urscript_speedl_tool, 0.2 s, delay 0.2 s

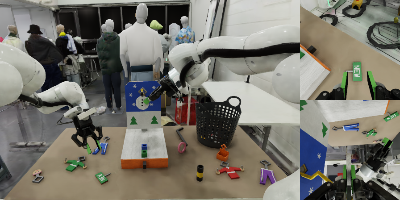R -21 312 857, -74 66 16, -21 1 -98, 9. L -257 473 692, 46 70 -55, -76 -1 -65, 37. Camera 611, -1 34 94, 100 2 0

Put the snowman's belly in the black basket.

speedl(in_tool([-0.034, 0.089, -0.054, 0.01, -0.01, 0.00]), a=5) # right
rq_move(255) # right
speedl(in_tool([0.000, 0.000, 0.000, 0.00, 0.00, 0.00]), a=5) # left
rq_move(142) # left
